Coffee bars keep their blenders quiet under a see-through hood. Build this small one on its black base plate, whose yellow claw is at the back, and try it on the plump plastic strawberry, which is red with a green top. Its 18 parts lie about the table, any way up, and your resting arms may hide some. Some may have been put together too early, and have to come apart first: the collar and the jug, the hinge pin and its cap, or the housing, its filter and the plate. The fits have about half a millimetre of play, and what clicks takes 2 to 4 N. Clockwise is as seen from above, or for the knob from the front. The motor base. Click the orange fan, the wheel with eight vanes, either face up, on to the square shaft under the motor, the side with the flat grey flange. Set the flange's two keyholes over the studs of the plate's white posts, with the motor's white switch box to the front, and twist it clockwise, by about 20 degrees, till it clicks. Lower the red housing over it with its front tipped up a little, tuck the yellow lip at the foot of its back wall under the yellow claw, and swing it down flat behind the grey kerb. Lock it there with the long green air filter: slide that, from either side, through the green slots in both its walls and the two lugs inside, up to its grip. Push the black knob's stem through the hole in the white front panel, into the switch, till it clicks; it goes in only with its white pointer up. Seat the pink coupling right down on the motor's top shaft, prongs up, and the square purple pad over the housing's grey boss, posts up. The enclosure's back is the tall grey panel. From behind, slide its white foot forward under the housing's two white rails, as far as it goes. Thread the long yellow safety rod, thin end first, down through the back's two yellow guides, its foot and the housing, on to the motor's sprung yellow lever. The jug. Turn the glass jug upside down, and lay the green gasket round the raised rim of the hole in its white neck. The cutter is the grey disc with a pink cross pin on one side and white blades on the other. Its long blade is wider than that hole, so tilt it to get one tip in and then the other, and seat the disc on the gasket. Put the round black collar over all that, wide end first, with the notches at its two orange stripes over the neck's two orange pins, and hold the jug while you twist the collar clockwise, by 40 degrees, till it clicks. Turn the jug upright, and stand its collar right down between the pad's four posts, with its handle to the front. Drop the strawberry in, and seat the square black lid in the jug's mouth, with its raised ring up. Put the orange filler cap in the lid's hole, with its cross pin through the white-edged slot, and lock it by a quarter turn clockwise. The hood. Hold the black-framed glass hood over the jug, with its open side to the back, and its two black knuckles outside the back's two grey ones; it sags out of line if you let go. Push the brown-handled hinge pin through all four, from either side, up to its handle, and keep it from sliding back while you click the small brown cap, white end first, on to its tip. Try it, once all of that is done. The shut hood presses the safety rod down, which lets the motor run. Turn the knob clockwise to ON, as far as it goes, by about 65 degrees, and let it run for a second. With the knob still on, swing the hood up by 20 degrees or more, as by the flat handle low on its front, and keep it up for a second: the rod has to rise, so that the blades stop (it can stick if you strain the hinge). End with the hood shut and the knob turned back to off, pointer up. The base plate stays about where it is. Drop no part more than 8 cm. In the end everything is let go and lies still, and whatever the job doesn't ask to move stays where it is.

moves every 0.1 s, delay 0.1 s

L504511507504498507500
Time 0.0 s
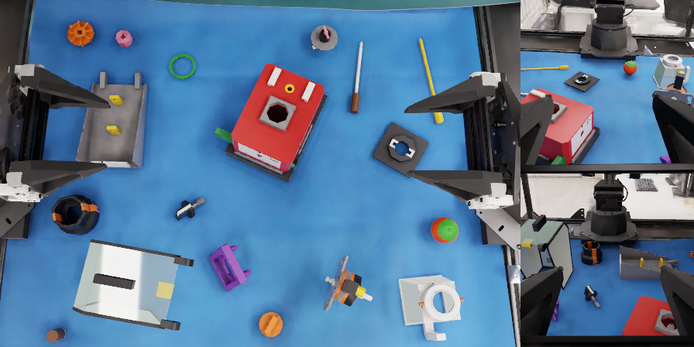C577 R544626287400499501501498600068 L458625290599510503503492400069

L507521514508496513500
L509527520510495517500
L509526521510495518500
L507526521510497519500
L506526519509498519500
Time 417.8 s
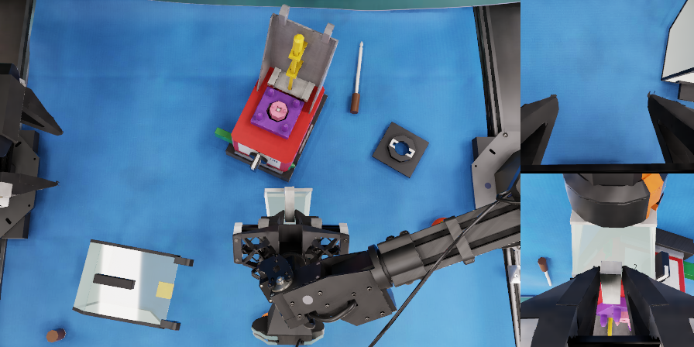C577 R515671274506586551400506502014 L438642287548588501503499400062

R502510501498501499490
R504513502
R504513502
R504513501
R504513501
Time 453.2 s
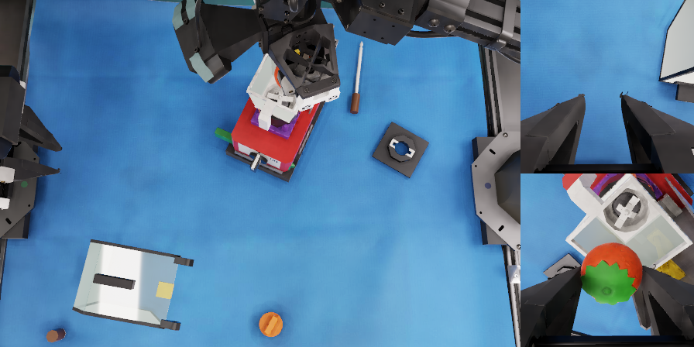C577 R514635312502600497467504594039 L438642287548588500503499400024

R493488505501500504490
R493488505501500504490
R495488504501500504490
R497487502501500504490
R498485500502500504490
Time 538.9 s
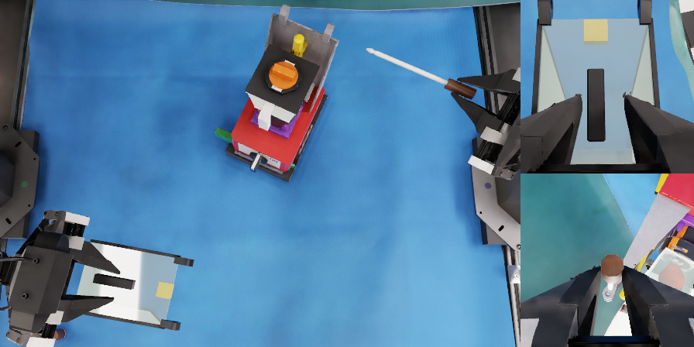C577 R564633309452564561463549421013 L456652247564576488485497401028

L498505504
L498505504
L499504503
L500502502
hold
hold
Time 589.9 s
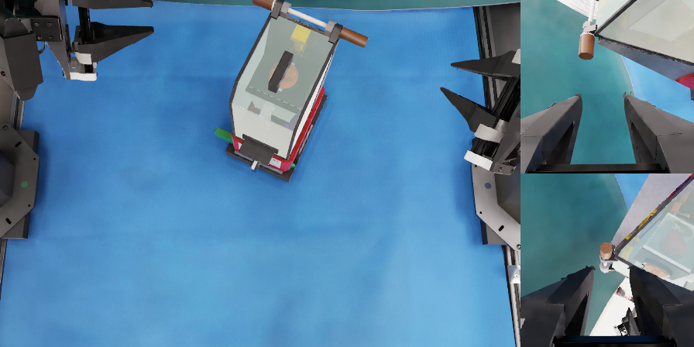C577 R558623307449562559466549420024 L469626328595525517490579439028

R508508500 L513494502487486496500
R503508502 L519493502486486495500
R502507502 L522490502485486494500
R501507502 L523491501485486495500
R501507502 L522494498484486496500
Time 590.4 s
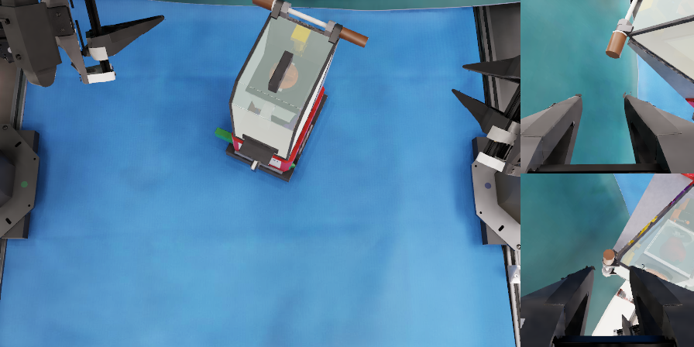C577 R561624307449562559466549420024 L474620329592522534513563424028

R501506501 L520496495485487496500
R500504501 L519499493484487497500
R500502500 L516501489484487498500
L514504487484487499500
L511506482484487500500
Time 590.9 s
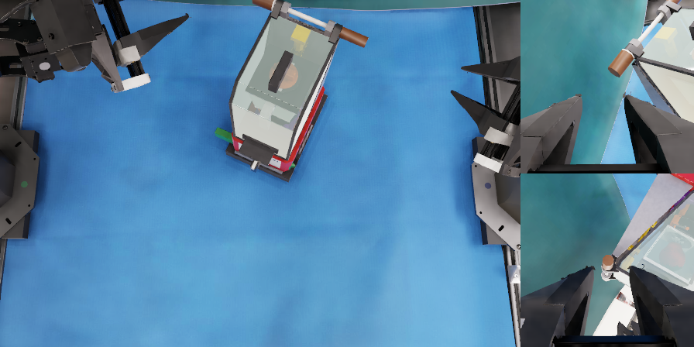C577 R561625307450562560466550420024 L480618327585526547535539415028

L509509480485487501500
L506511476485487502500
L503513474485488504500
L499514470485488505500
L497515467486487506500
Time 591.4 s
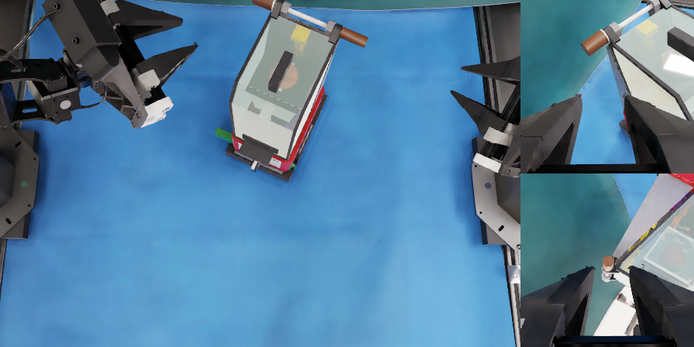C577 R561626307450562560466550420024 L481621318573540555554516417028

L492516463487488507500
L489517462489489508500
L492513472493492507500
L490511473495493508500
L486511471495492509500
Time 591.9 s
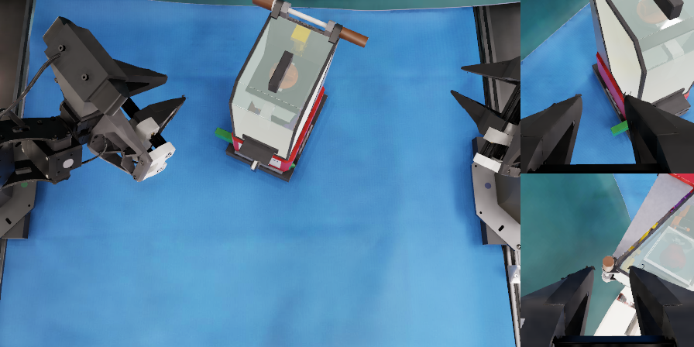C577 R561626307450562560466550420024 L477627303559557557568503427028

L485511469495493508500
L494518469497492507500
L503524470498489506500
L506525473500490506500
L515526482502493503500
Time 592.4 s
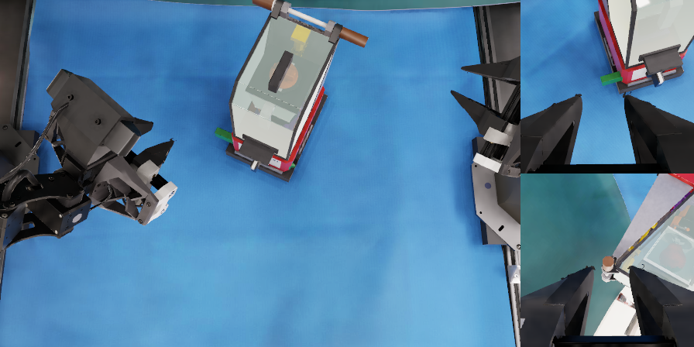C577 R561626307450562560466550420024 L473634291544568558579502439028

L523528490504495501500
L528530494504495499500
L521520497504497499500
L520521499505498499500
L522525501505497498500
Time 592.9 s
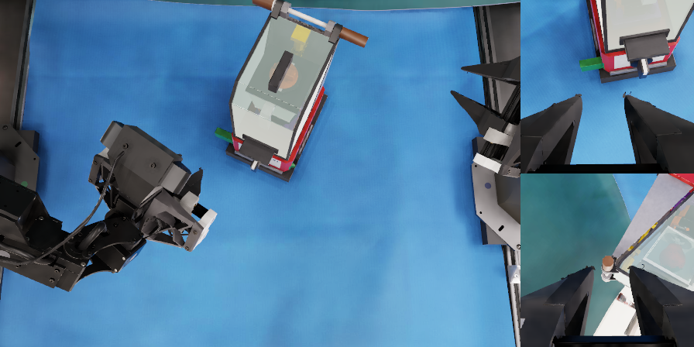C577 R561626307450562560466550420024 L481646286538569562585501447028

L525532501505496499500
L518522502504498499500
L517523503504498499500
L518528502504498499500
L520533503504497499500
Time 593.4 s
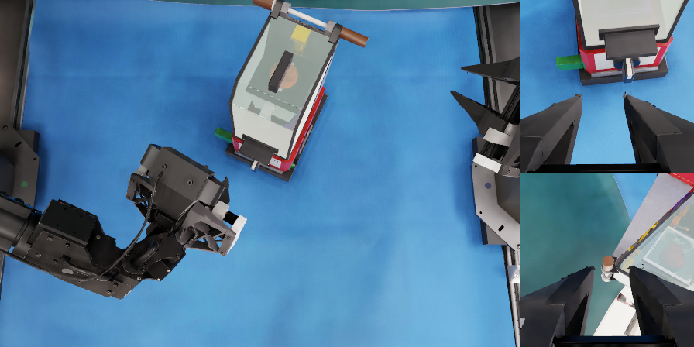C577 R561626307450562560466550420024 L488658285536567565588499453028

L518534503504497499500
L516531504504498499500
L513526504504499499500
L510521504503499500500
L508517504
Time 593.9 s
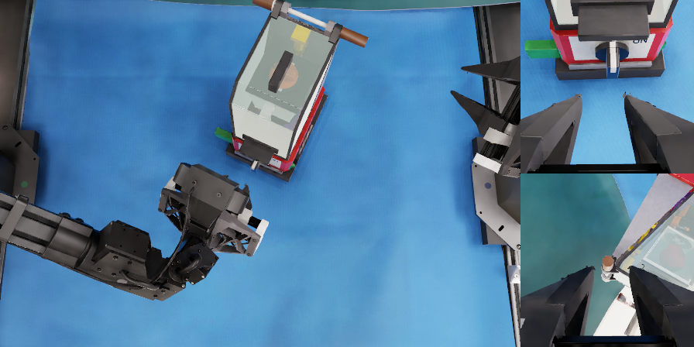C577 R561626307450562560466550420024 L494673285533565568591497459028

L507513504503500500500
L506511504503500500500
L504507503503501500500
L504505503503501500500
L503506504503501500500
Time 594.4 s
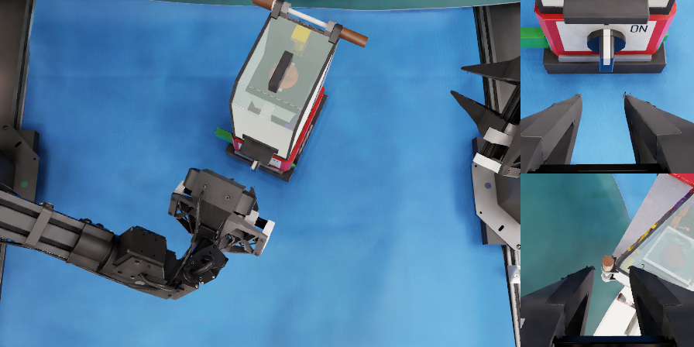C577 R561626307450562560466550420024 L496678286532565569592496461028

L503507504503501501500
L504506504503501501500
L503505503503501501500
L503501503503502500500
L502500503503502500500
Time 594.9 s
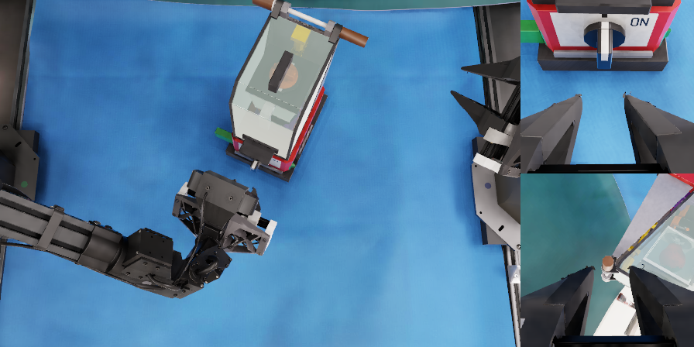C577 R561626307450562560466550420024 L497682286532565569592495462028

L501499503503502501500
L500499503503502501500
L500499503503502501500
L501498503504501501500
L500499503503501501500
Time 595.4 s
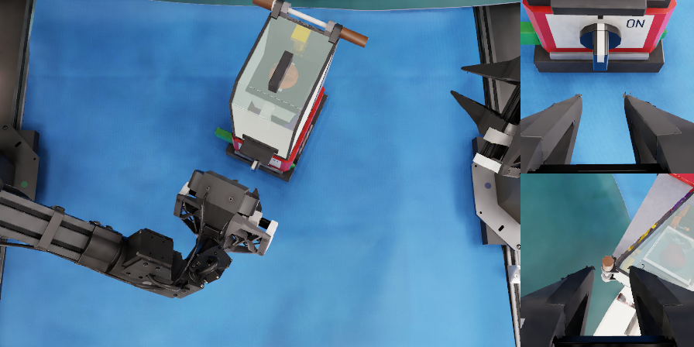C577 R561626307450562560466550420024 L498681286533564569592495461028

L499500502
hold
hold
hold
L502501509
L505501516501500502500
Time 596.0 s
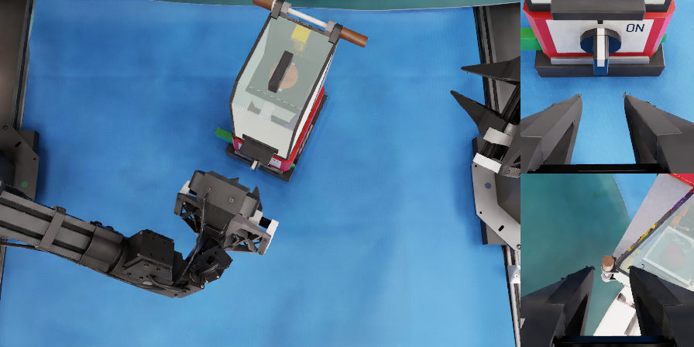C577 R561626307450562560466550420024 L498681287533563570592496460028

L505501515
L505501514
L507500511
L507500509
L507500508
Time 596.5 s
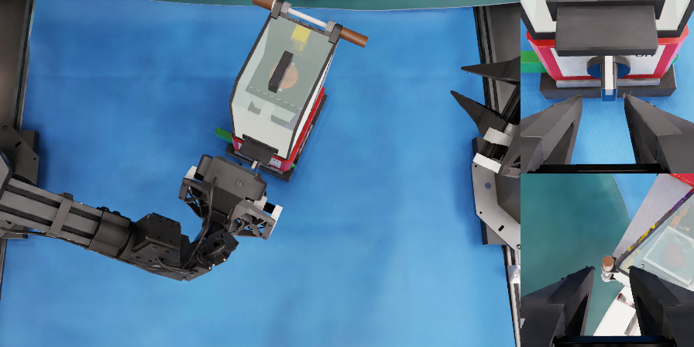C577 R561626307450562560466550420024 L499682293532563571592499460028

L507499507
L508499506
L506498504
L505498501
L504499500
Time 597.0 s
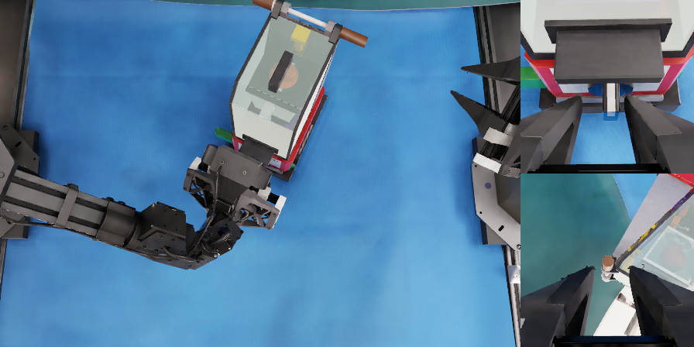C577 R561626307450562560466550420024 L501682296531563571592499460028

L504499499
L504499499
L504498499500500499478
L503499500500500499478
L501499500500500499488
hold
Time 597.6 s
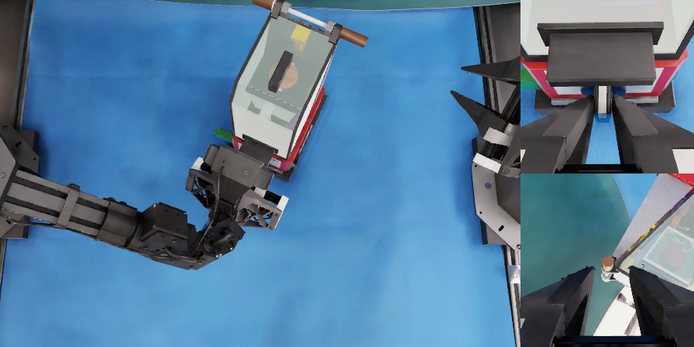C577 R561626307450562560466550420024 L502682296532563571592498460011

hold
hold
L500499500503500507490
L500499500506500514490
L500500500508499518490
